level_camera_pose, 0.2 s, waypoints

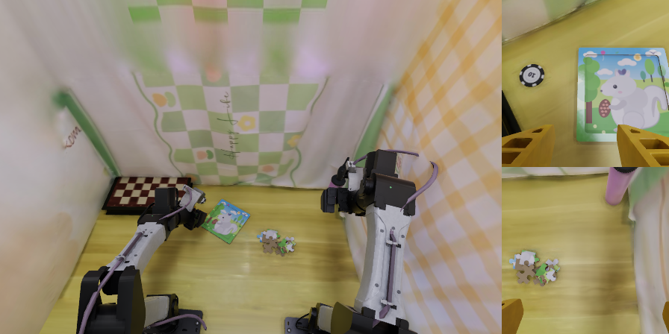R 274 575 370, 1 89 46, 100 2 -8, 94. L -189 763 461, 38 70 60, 85 -1 -53, 42. Camera 881, 1 75 67, 100 -1 0
R569644343501589546600502492094 L453691365538570560585499447042

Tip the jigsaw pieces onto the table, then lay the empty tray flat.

done
